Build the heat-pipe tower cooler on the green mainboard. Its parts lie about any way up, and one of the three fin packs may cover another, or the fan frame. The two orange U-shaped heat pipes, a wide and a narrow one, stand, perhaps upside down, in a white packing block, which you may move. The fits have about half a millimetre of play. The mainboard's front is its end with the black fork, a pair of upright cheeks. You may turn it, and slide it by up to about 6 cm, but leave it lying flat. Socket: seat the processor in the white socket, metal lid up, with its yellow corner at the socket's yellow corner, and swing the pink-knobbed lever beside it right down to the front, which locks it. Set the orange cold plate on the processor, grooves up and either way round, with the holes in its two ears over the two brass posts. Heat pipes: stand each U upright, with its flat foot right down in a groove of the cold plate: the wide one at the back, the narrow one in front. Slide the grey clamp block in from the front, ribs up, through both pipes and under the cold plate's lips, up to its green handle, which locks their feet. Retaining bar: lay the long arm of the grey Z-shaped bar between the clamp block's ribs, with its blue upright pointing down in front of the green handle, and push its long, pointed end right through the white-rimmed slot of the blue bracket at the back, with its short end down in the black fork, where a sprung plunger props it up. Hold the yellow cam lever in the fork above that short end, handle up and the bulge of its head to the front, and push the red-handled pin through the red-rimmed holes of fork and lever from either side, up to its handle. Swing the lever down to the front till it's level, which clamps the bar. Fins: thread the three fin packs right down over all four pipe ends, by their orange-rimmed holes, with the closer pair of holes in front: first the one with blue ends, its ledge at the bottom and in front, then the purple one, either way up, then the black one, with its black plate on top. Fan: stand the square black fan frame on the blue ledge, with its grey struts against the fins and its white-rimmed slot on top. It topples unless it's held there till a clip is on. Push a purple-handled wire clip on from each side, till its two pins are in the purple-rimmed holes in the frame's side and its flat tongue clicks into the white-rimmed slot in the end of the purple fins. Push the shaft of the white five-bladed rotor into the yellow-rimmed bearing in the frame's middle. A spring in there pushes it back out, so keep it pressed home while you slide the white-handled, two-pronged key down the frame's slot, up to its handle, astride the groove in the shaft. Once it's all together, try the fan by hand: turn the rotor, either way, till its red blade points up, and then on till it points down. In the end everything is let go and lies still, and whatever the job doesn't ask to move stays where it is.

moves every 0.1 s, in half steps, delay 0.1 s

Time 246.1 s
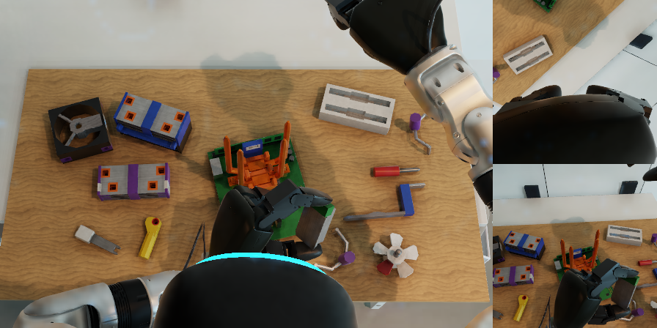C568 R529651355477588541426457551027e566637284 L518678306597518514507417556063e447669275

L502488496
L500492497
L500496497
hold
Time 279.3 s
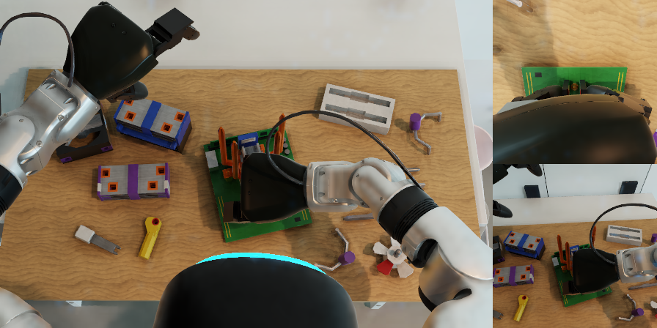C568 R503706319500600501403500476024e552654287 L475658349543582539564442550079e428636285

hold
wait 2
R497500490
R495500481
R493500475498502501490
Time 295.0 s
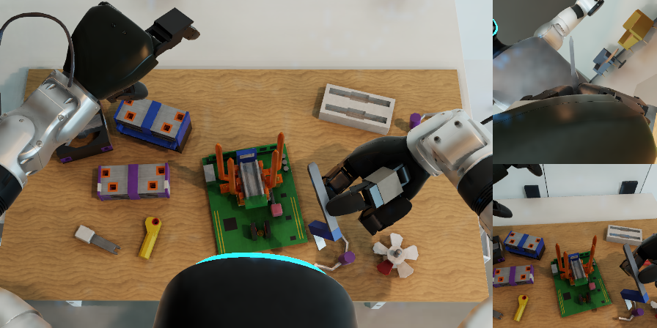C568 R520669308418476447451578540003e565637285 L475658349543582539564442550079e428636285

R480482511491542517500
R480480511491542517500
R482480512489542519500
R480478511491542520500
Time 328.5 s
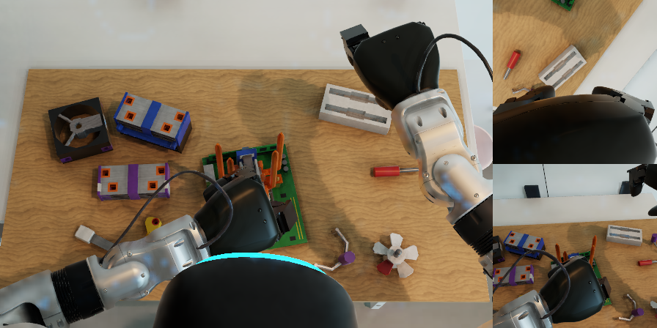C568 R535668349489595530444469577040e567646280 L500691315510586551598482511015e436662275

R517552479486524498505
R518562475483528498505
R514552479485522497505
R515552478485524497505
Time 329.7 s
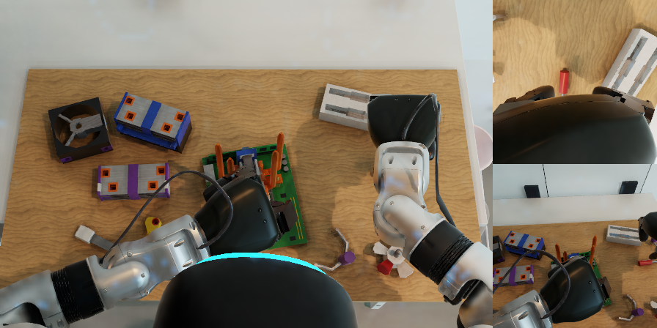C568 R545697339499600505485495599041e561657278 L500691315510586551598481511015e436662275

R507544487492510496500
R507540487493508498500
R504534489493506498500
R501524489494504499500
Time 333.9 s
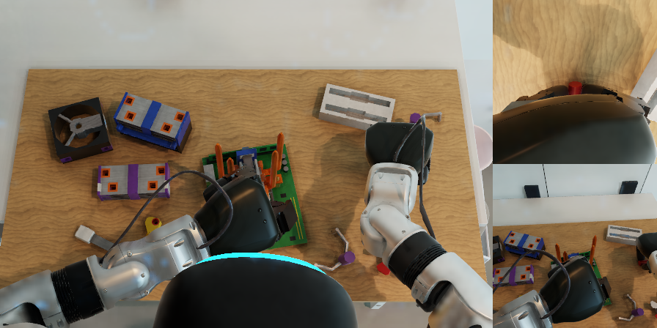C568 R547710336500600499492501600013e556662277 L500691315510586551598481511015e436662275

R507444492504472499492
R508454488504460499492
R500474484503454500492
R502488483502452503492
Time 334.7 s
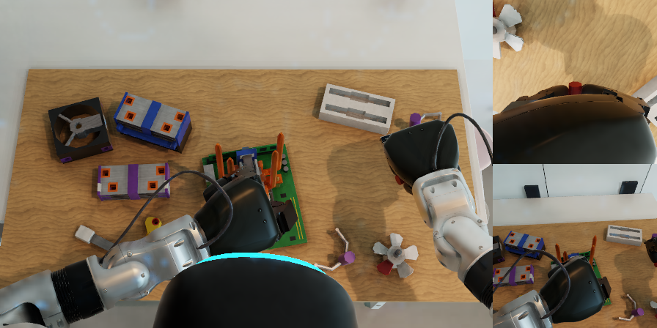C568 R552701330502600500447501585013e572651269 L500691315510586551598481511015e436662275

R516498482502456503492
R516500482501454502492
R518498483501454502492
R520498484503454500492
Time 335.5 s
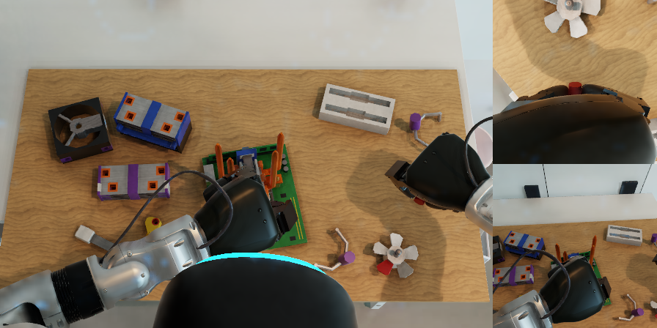C568 R558701324500600502411499546013e574644270 L500691315510586551598481511015e436662275

R521522481499470498492
R517522486500476500492
R515516493500484500492
R513514497500494500492
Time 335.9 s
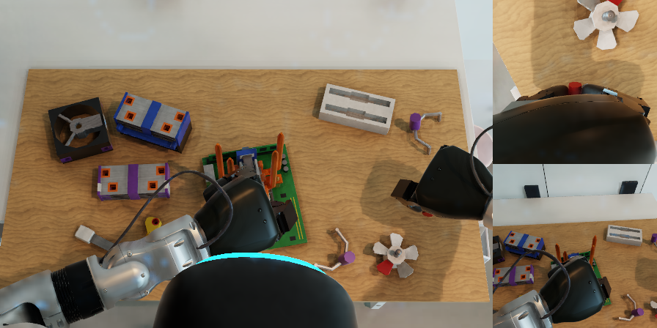C568 R560705321500600502403499526013e572645274 L500691315510586551598481511015e436662275

R512514498
R507514502
R505516503
R505512503
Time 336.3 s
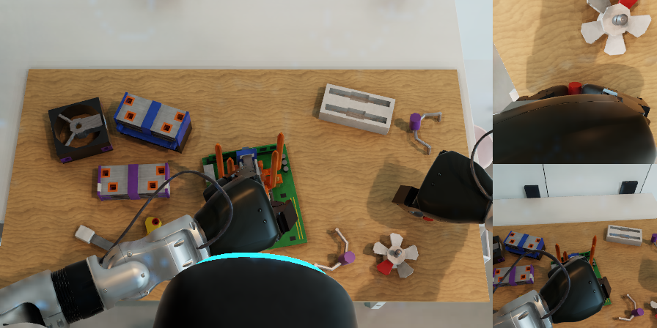C568 R560708320500600501403499525013e570647276 L500691315510586551598481511015e436662275

R507506502
R505502503
R504500502
R504500502
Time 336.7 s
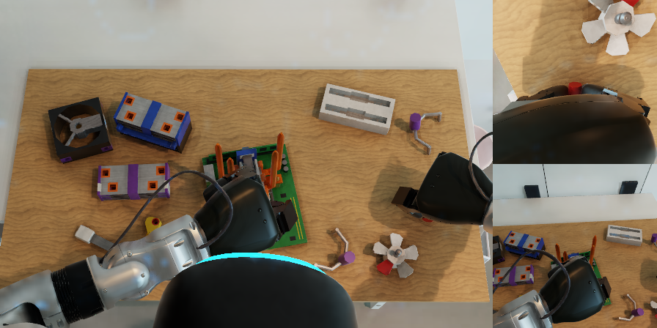C568 R561709320500600501403500525013e569647276 L500691315510586551598481511015e436662275

R504500502
R504500502
R504500502
hold
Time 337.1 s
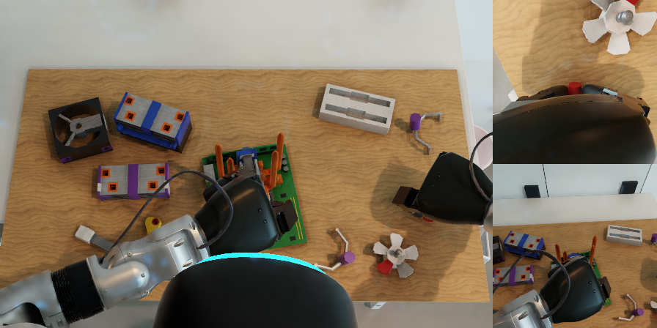C568 R561709320500600501403500525013e569648276 L500691315510586551598481511015e436662275

hold
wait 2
R497502500
R500506500
R500510500
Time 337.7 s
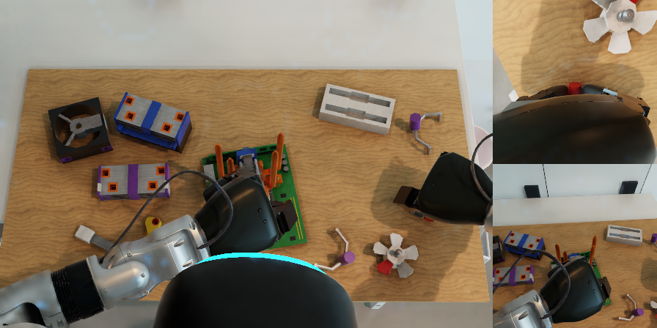C568 R561709321499600502403499526013e569648277 L500691315510586551598481511015e436662275

R503510500
R504510499
R504510499
R504506499
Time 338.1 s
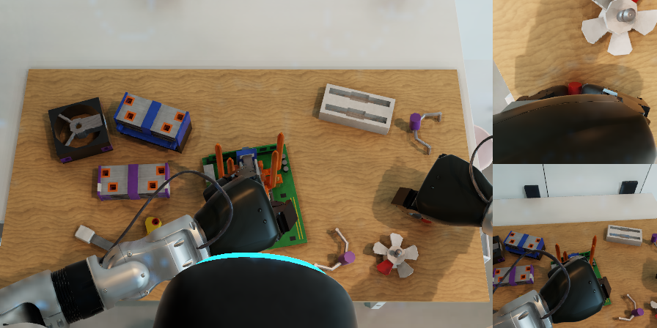C568 R561710321498600502404498526013e568649277 L500691315510586551598481511015e436662275

R504504499
R503504498
R503504498
R503502498
R503502498
R503502498
R504502499
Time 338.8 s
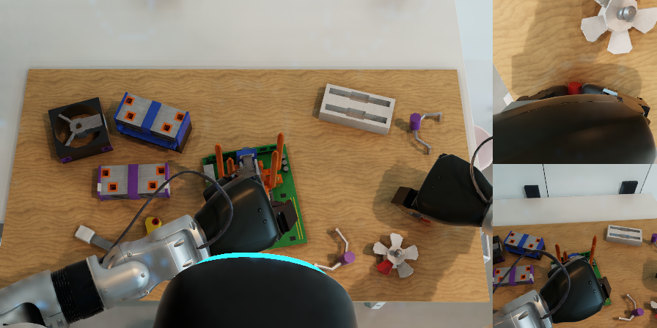C568 R561711321498600502404498526013e567649278 L500691315510586551598481511015e436662275

R503502498
hold
R502502499499500498525
R502504499500502500525
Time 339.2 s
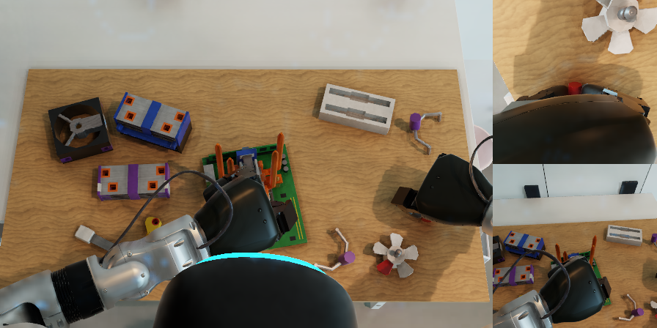C568 R561711321499600502403498526013e567649278 L500691315510586551598481511015e436662275

R500502497500502500518
R502502499500502500513
R503496498499500498510
R506488498499502498509
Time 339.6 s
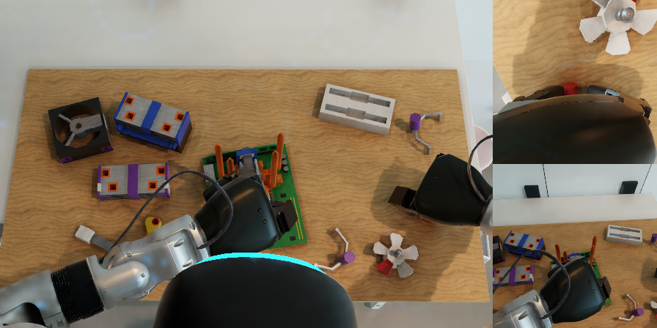C568 R560711321499600502403498525022e568649277 L500691315510586551598481511015e436662275

R503474498500502500508
R496462501501502504507
R487454506503500507506
R487454506503500507506
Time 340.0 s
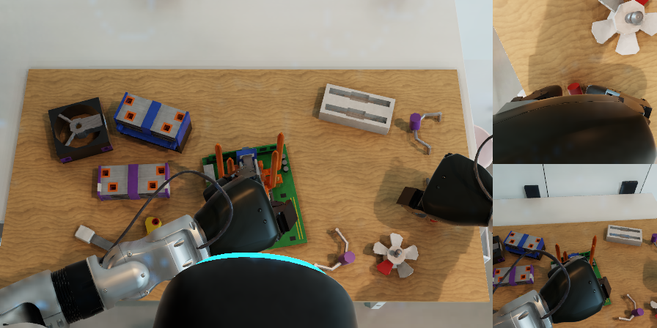C568 R563707319503600500404503526026e571646275 L500691315510586551598481511015e436662275

R487464510503500507506
R487476510503500507505
R490486510505500506505
R490488510505500506505
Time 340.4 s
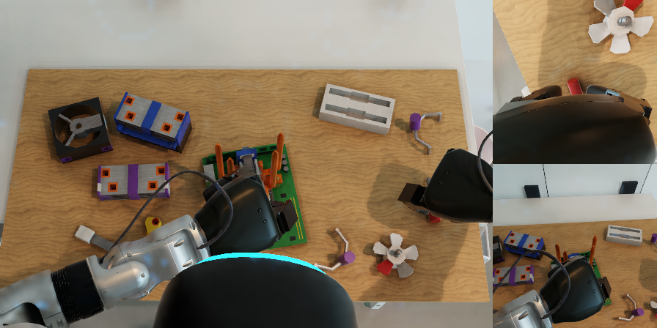C568 R562704319502600499403502526026e572644274 L500691315510586551598481511015e436662275

R492488509505500506505
R493488508505500506505
R493490508504500505505
R497494505502500503505
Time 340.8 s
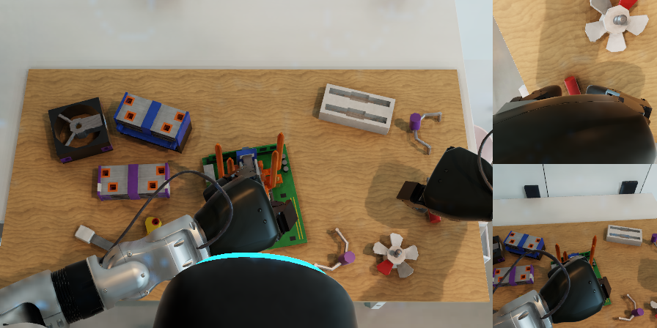C568 R562703320501600501403500526026e572643274 L500691315510586551598481511015e436662275

R500496503501500502505
R498498501500500500505
R500498500500500500505
R501500502500500500505
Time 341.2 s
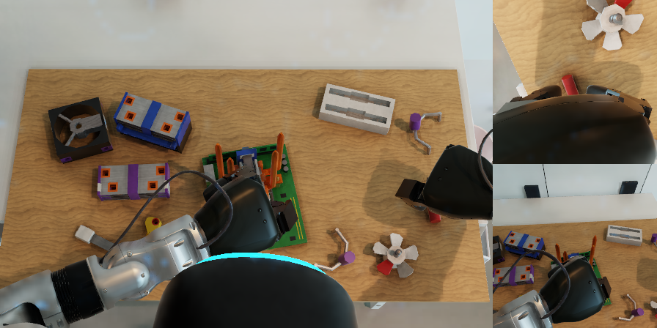C568 R561703320499600501403499526026e572643274 L500691315510586551598481511015e436662275

R501500502500500500505
R500500500500500500505
R500502497499500498505
R500502497499500498505
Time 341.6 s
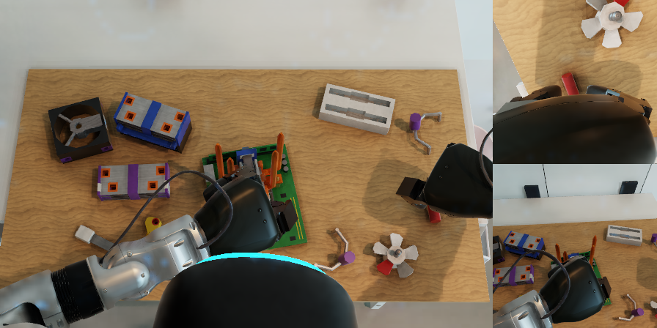C568 R561702321499600502403499526027e572643274 L500691315510586551598481511015e436662275

R502502499500500500505
R502502499500500500505
R502502499500500500505
hold
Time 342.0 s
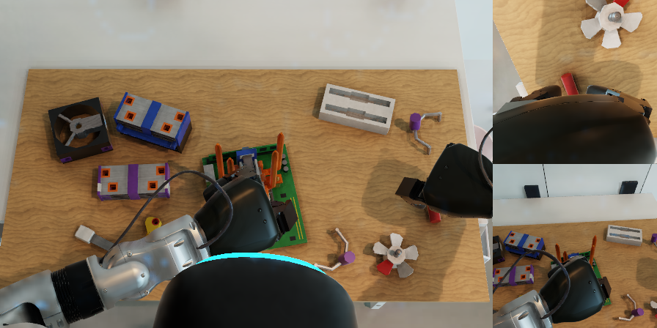C568 R561702321499600502403499526027e572643274 L500691315510586551598481511015e436662275

hold
L500488497
L499476493
L488460489487508503500
L479450486474514506500
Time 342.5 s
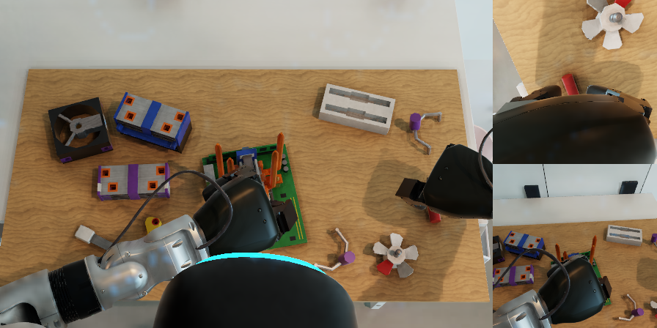C568 R561702320499600502403499526027e572643274 L499688314510586550598482510015e434659276

L466458486463520509522
L461472483459520507522
L443488484458520508518
L430496487458520505512
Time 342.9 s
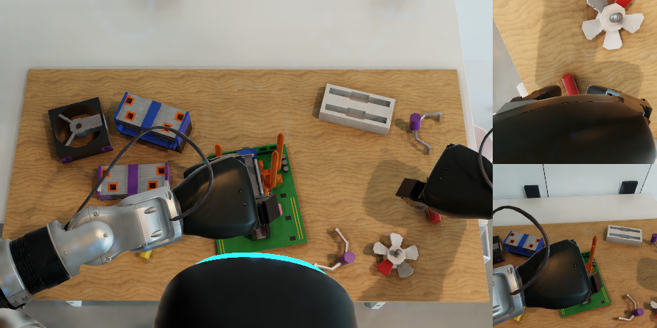C568 R561702320499600502403499526027e572643274 L491682313508595530600491502028e429649279

L451498490471512502509
L450500492471512502507
L440500492470514504506
L442502495475510504505
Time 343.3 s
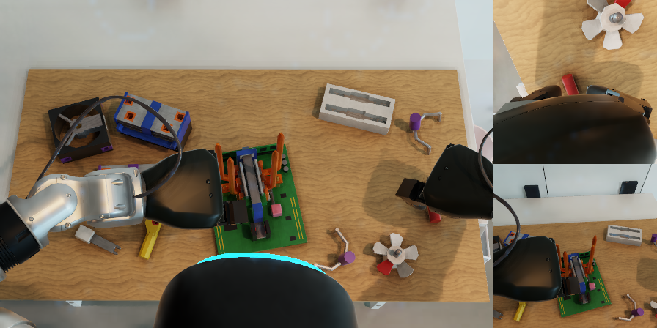C568 R561702320499600502403499526027e572643274 L481682312506599513600495493032e426642279

L443514489470510504505
L436522490467514506505
L437542494462514507500
L445564492462516510500
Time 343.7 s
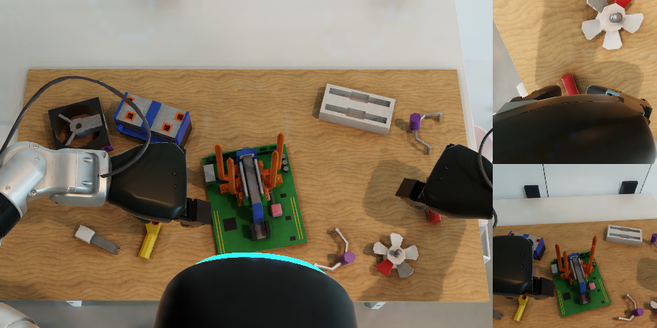C568 R561702320499600502403499526027e572643274 L473685310504600497599496486033e427640281

L461558496471510508500
L466552496479504509500
L475550494487502506500
L483546495488502504500
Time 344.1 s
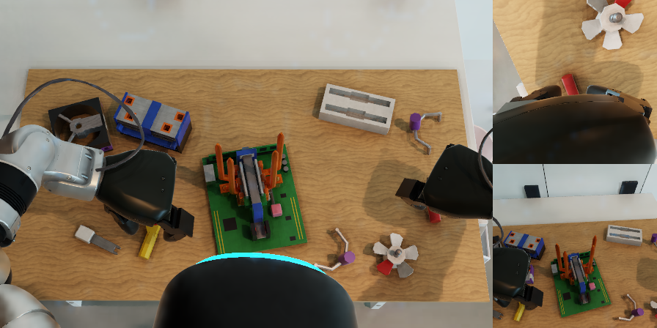C568 R561702320499600502403499526027e572643274 L467695309499598481598497479033e432644287

L483540498491502505500
L485532497493500503500
L486526498495500504500
L490516500
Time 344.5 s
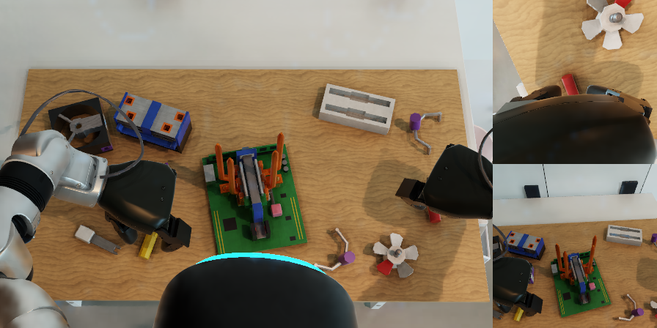C568 R561702320499600502403499526027e572643274 L466702308497597476597497477033e436647289

L493514501
L496512501
L497514500
L496516498
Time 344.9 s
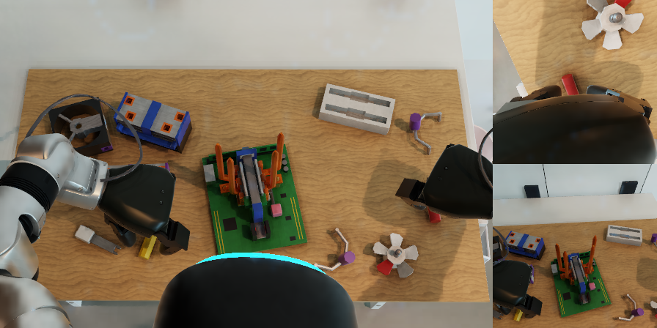C568 R561702320499600502403499526027e572643274 L465704308497597476597497476033e437648289

L495516497
L496512498
L496506498
hold
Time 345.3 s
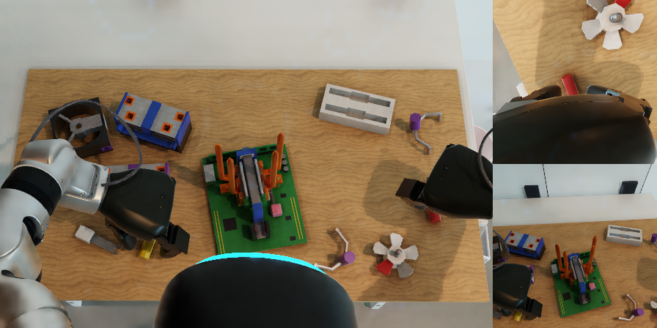C568 R561702320499600502403499526027e572643274 L465706307497597476597497476033e438649289

hold
hold
hold
hold
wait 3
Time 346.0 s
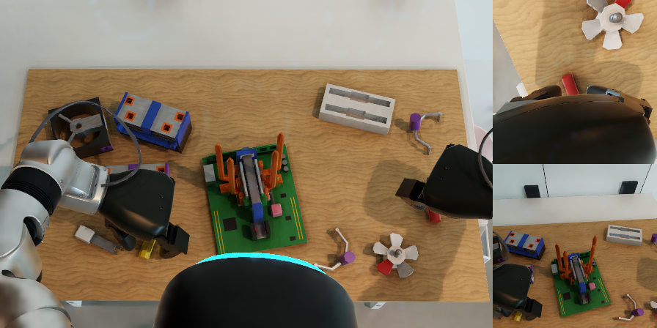C568 R561702320499600502403499526027e572643274 L465706307497597475597498477033e438649289

L499504498
L498508497
L498508497
L499510496
L501512494
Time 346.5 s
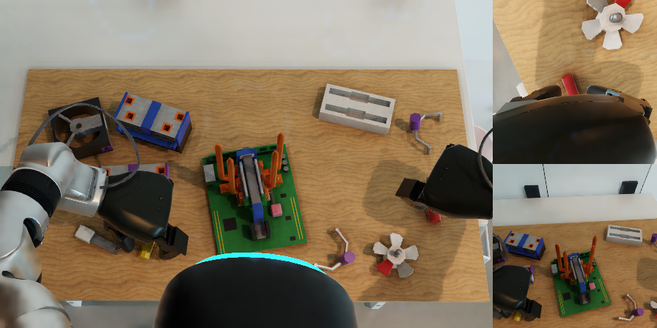C568 R561702320499600502403499526027e572643274 L464708307497597475597498478033e438650289

L500510497
L502508499498502501483
L502510499498502501483
L500506500500502500471
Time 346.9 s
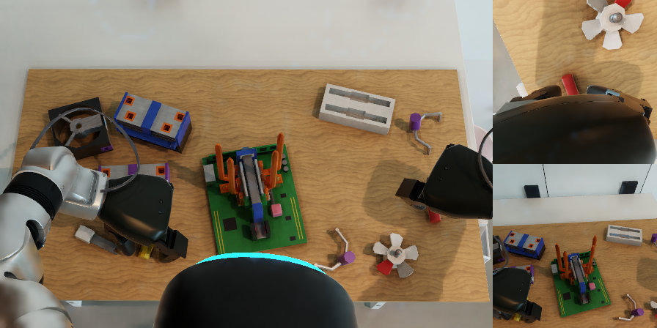C568 R561702320499600502403499526027e572643274 L464709306497597474597498478026e438650289

L500502503500502500477
L501500502500502500488
L498500501500502500493
L500500500500502500493
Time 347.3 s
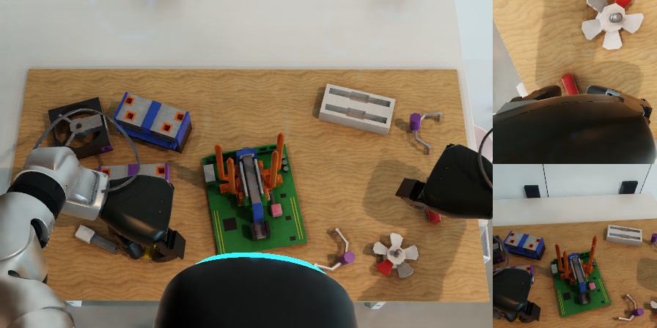C568 R561702320499600502403499526027e572643274 L464710306497597474597497478012e439651289

L500500500501502502493
hold
hold
hold
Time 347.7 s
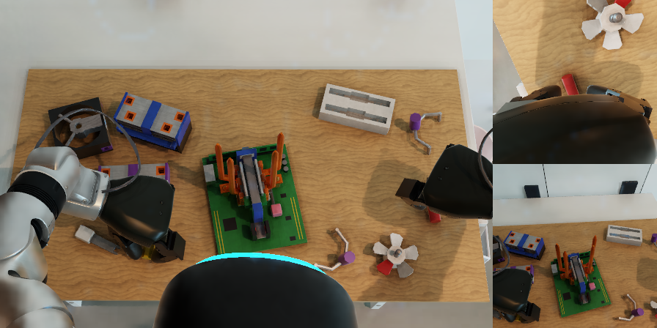C568 R561702320499600502403499526027e572643274 L464710306496597474597498477012e439651289

hold
R500486500
R500474500
R481442518505506506500
R463414540512512511500
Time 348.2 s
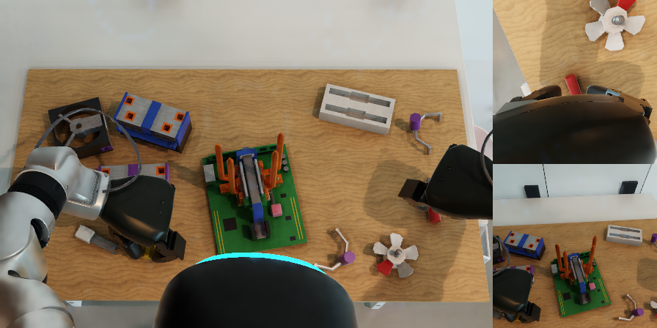C568 R562700320500600501404500526027e573642273 L464710306496597475597498476012e439651289

R445402556518516516500
R434402565521518519500
R432404569523520520500
R435404570523522520500
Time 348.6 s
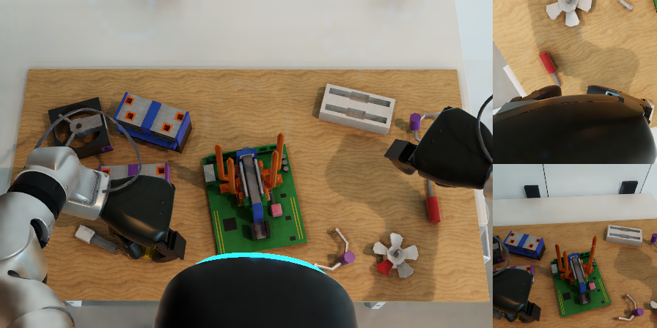C568 R553686329493599509407491535027e575638272 L464710306496597475597498477012e439651289

R439402571523522520500
R437402571523522520500
R438402570523522520500
R438404567522522521500
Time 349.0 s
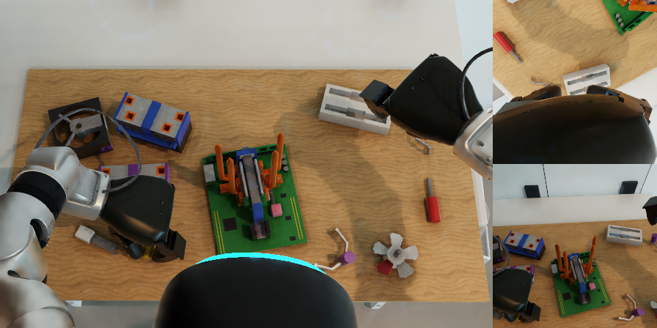C568 R541670342485596525414475545027e573637276 L464710306496597475597498477012e439651289

R440402569522522521500
R441402567523522520500
R459422551518518513500
R476444534513512510500
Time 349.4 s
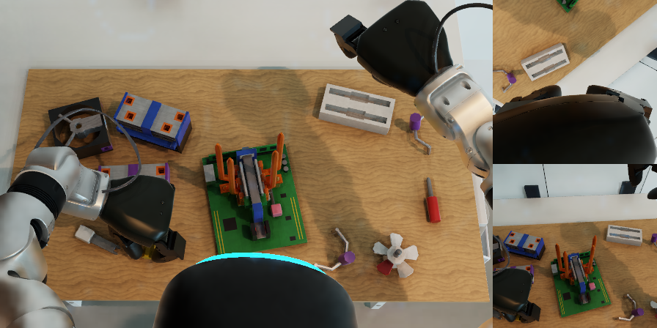C568 R531658352479591536423462551027e569638281 L464710306496597475597498477012e439651289

R491466517508506504500
R495476509505502503500
R497480505
R495480504
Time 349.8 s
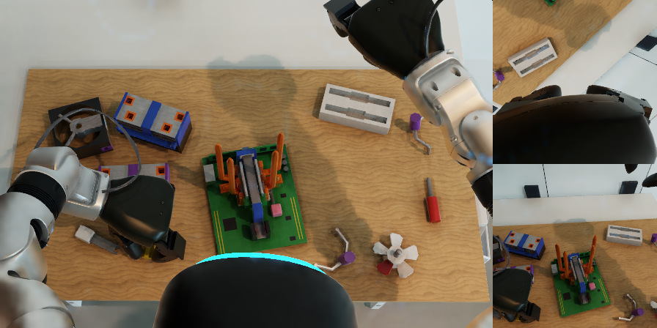C568 R530654355479590539426459553027e567637284 L464710306496597475597498477012e439651289

R494482502
R494482502
R494486502
R496490501
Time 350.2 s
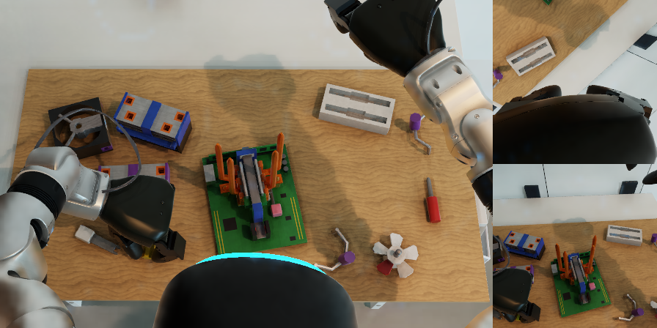C568 R529653355478589540426458552027e566637284 L464710306496597475597498477012e439651289

R497496500
hold
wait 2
L500488500
L500474500
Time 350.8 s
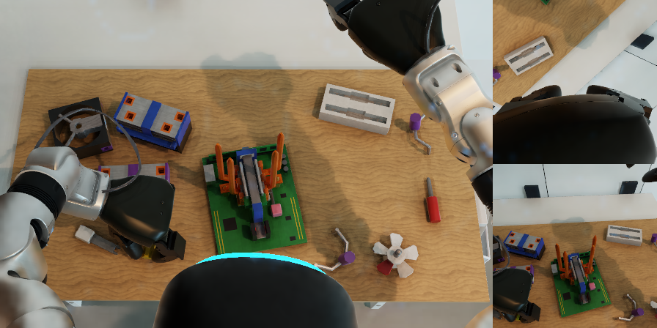C568 R529652355478589541426458552027e566637284 L464709306496597475597498477012e438650289

L512446498495494491493
L524426498492488483493
L538426500487480474493
L546438499485476468493
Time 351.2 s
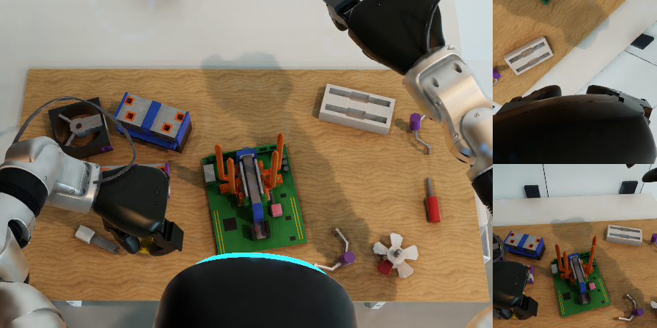C568 R529652355478589541426458552027e566637284 L466699306504596471598491484012e434647287

L548448503485474466493
L544452503485474466493
L543456506484474467493
L543456506484474467493
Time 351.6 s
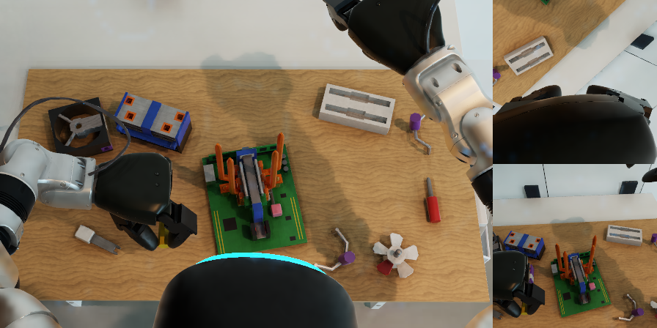C568 R529652355478589541426458552027e566637284 L472692306524591465596474499012e433647285

L542458505485472468493
L542460502485472468493
L544460503485472468493
L544458503484474467493
